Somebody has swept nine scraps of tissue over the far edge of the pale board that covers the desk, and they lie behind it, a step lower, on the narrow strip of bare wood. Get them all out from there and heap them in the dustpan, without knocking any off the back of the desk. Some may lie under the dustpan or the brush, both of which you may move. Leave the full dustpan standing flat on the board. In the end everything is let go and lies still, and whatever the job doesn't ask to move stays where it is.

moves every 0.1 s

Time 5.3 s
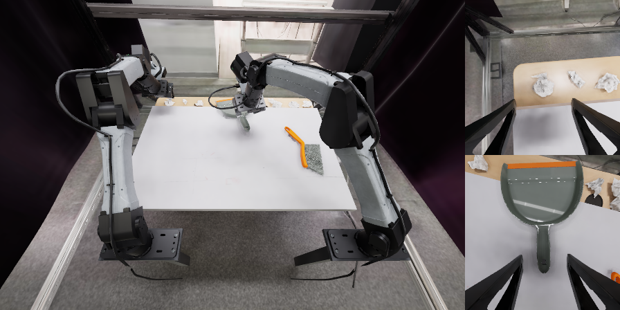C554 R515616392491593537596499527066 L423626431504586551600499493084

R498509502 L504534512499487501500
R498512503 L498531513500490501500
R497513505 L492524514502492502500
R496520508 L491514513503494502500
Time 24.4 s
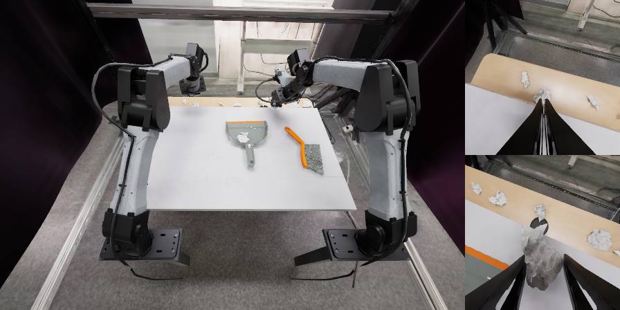C554 R551621415477585546591502542056 L456620431482580557596502528005

R497486502503501500500 L500496501501500500505
R497486502503500500500 L501496501501500500505
R497486502503500500500 L500496501
R497486502503501500500 L500496501501500500505
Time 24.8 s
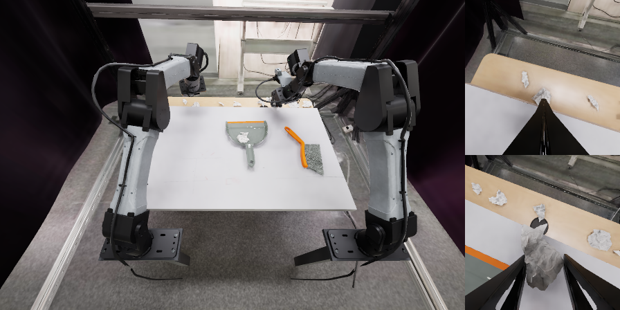C554 R551621415477585546591502542056 L456620431482580557596502528000

R497486502503501500500 L500496501
R497486502503501500500 L501496501
R491485492503498500500 L500498500500504500514
R485485483503495499500 L500499500498509500510
R473483465503490499500 L500503499496516499525
R463476456505486499500 L501504498494523499518
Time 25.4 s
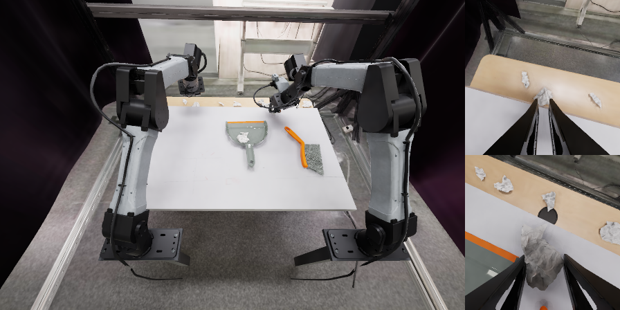C554 R548624406476588541588502547056 L455621430485582556598502522023

R456471448506482500500 L503504497494522499516
R453469447507481501500 L506502497495520499507
R457478453506482501500 L509502496496516498508
R463488458505483501500 L510500497497513498505
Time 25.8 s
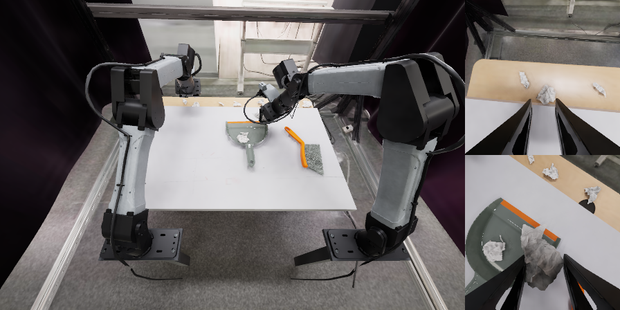C554 R534619387469588537577500564056 L455623430494585553600503507037

R472502469505489501500 L509499499498511498506
R479511476504494502500 L507499499499509498500
R484513486505498502500 L505499501499509498505
R486510494506500503500 L504498501499508499500
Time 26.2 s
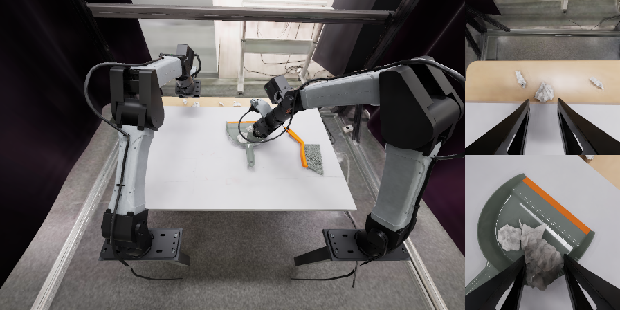C554 R528627377467588533571500571056 L455623429498586551600502501043

R489500502507502503520 L504499501499508499505
R494498502504502502520 L505499501499507499500
R497495503503502501513 L505502501499507498500
R498493505503503501500 L505502501499507498500
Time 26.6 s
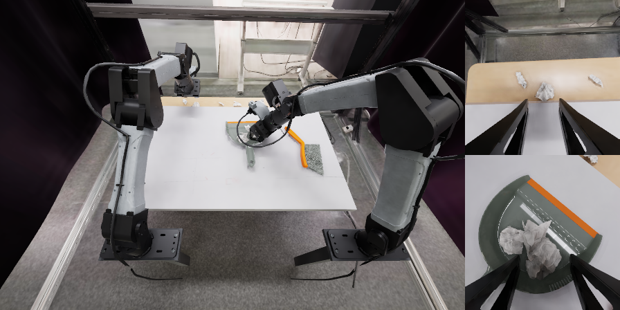C554 R526628377465587535570499571075 L455622429499586551600503497047

R500480504503503501500 L505503501499507498505
R502468502503503501500 L505504501499507498505
R518459517502507501500 L505504501499506498505
R533452534503512501500 L505504501499506498500
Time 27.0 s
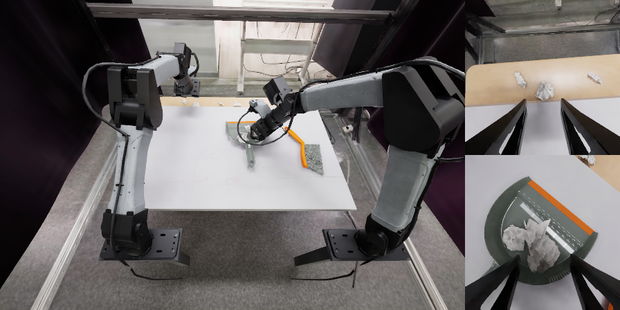C554 R528624378466587535571500570075 L455623428502586550600502493052

R549460553503518501500 L505504501499506499500
R560475559502521500500 L505504502499506499500
R562490557499521499500 L505505502498506499500
R560505555496520498500 L504506501498506498500
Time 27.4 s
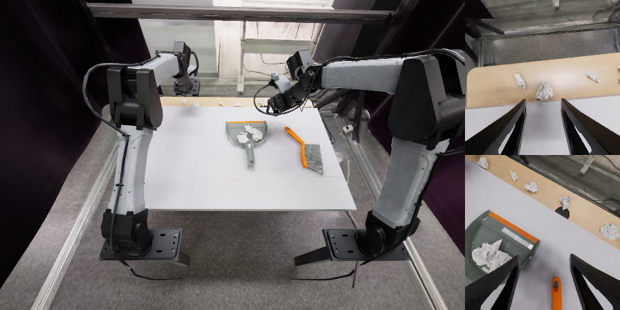C554 R547613398472584546584498554075 L455622429503586550599502490053

R560514554495520498500 L504509500498506498506
R560514553495521498500 L504510498497506498506
R559515553496521498500 L504510499497506498505
R557517552496521498500 L505510499497506498500
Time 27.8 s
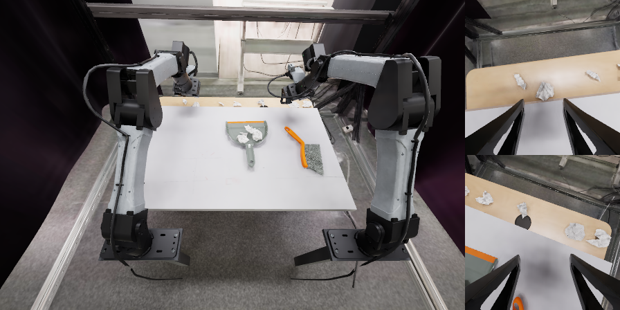C554 R566617418482585549593499536075 L455622429504587549599502488059

R547519540496518498500 L505510499498506498500
R538521528495516498500 L505509499498506499500
R522516511495510498500 L505508499498505499500
R510509503496507499500 L505508500498504498500
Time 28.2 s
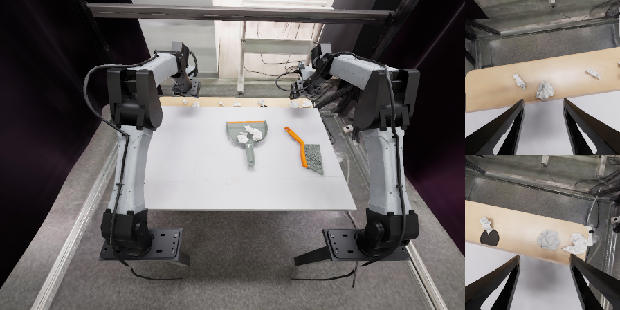C554 R578622428490586549597499523075 L455622428505587548599502485060

R502505498497504499500 L505508500498504498500
R501502499499503499500 L505508501499503498500
R500502501 L505508500499503498500
R500502501 L504508500499503498500
R500502501 L505508500499503498500
R500502501 L504508500499503498500
R500502501 L504508500499503498500
R500502501 L504508500499503498500
R500502501 L504508500499503498500
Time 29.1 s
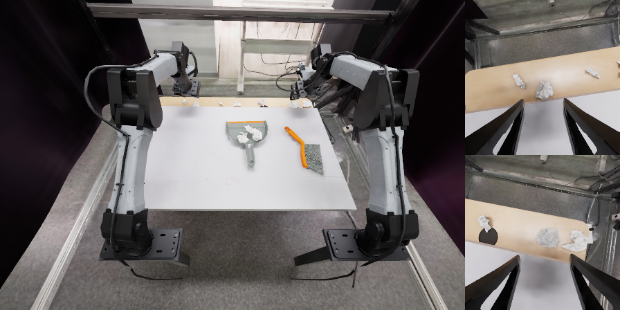C554 R579622427490587548598499522075 L455622429506588548599502485060

R500502501 L505508500499503498500
R499502501 L504508500
R499502501 L503507501
R499502501 L502506501
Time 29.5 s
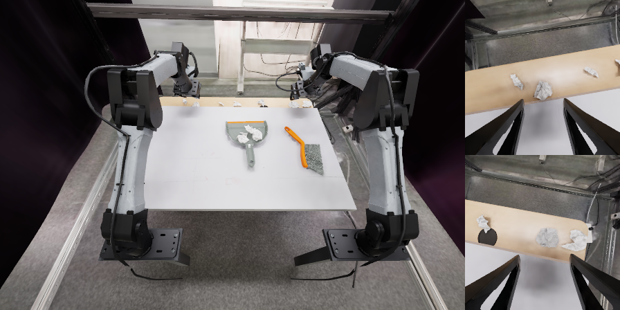C554 R579622427491587548598499521075 L456623428508588547599500483060

R499502501 L502505501
R499502501 L502504501
R499502501 L502503501
R499501501 L502503501
R499501501 L502503501
R499502501 L502503501
R499502501 L502503501
R499502501 L502503501
R500502501 L502503501
R500502501 L501503501
L501503501
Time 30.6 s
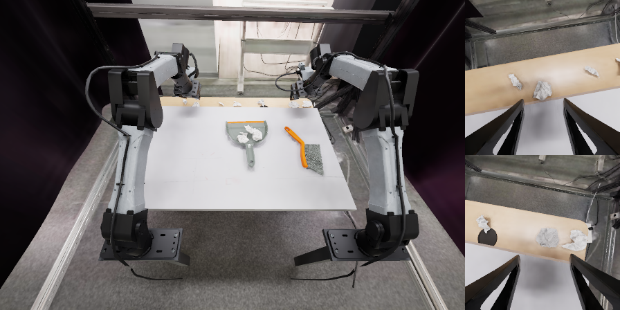C554 R579622427491587548598498520075 L456624428508588547598500483060

R500502501 L501501501
R500502501
hold
R501509506 L502507504
R502516511 L504514508
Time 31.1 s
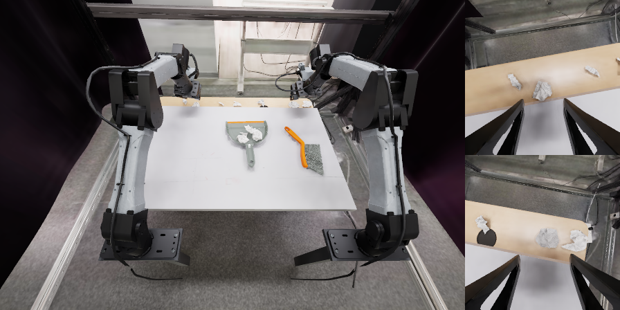C554 R579623428492587548598498520075 L456625428508588546598500482060

R503525515 L506524512
R503528516 L507528514
R503525515 L506524514
R502520514 L505518514
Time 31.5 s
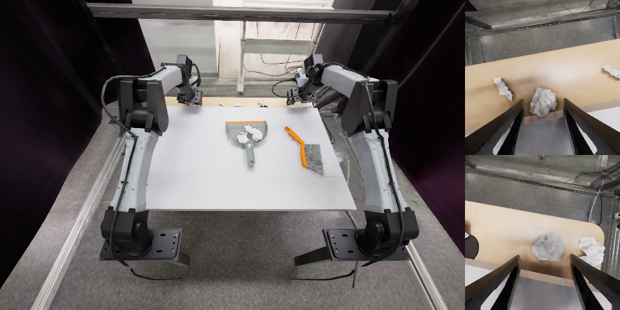C554 R578634432492588547598498520075 L456636432508589545598500482060

R502514510 L504511512
R502511506 L504511507501500500500
R503511501499500500500 L503514499497500501500
R504515496497500500500 L502519493494500501500
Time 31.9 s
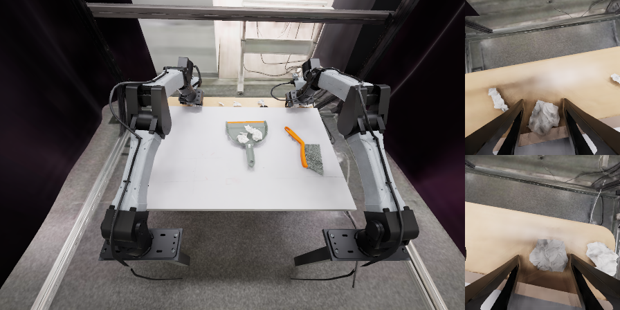C554 R578638434492588548598498520075 L457639435509587548598500483060

R505520492494500500500 L501524486491500502500
R505526487491500499500 L501530481489500502500
R505532483490500499500 L500537477487500502500
R505539478487500499500 L500544473484500502500
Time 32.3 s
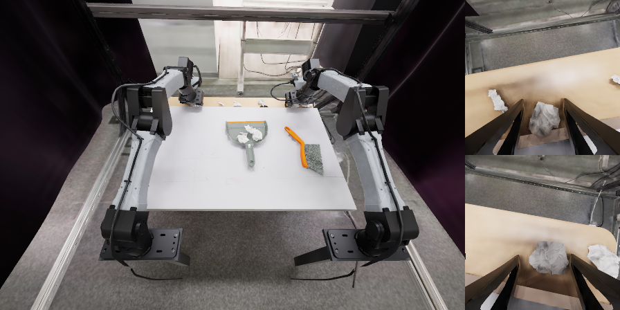C554 R578638434491587548598499520075 L457639435509588548598500482060

R506539478487500499473 L500544473485500502468
R506538478487500499473 L500543473485500502468
R508538478488500498484 L501544472485500502481
R507538477487500498493 L501543471484500502494
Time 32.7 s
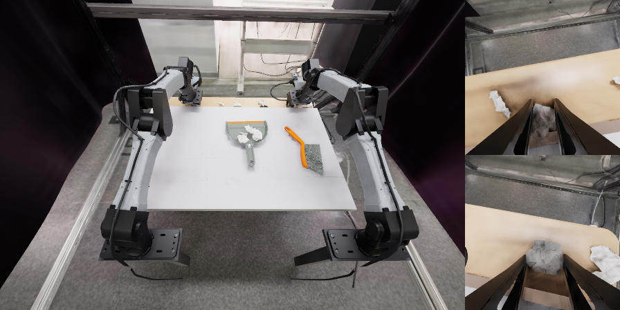C554 R577638435490587548598500521054 L457639436508587548598500483034

R507538477487500498494 L501543471484500502494
R507538477487500498494 L501543472485500502494
R507538477487500498504 L501543472485500501504
R507538477487500498500 L501543472485500502500
R507538477487500498500 L501543471485500502500
R507538477487500498500 L501544471485500502500
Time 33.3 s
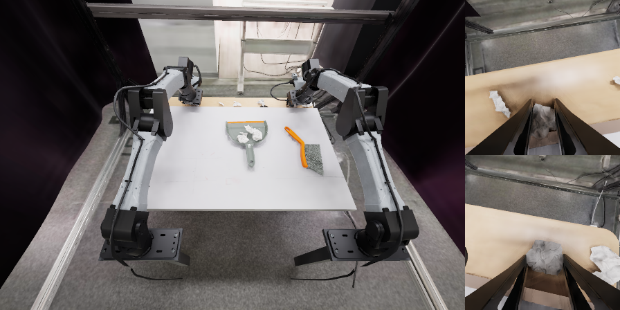C554 R577638435490587548598500521054 L457639436508587548598500483034

R506538477487500498500 L501544471485500502500
R506538477487500498500 L501544471484500502500
R507538477487500498500 L501544471484500502500
R507538477487500498500 L501543472484500502500
